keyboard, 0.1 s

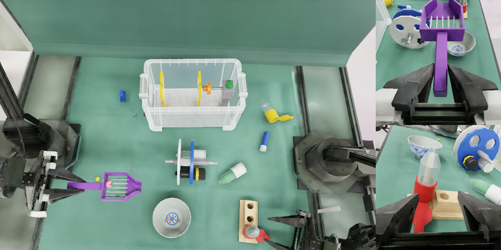R 245 855 46, -96 9 26, 23 -26 94, 54. L -260 706 141, 94 34 1, 0 2 -100, 16. Camera 924, 1 92 40, 100 -1 0

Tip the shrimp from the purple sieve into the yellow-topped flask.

R> d4 r3 w11 i7 e1 l4 L> x16
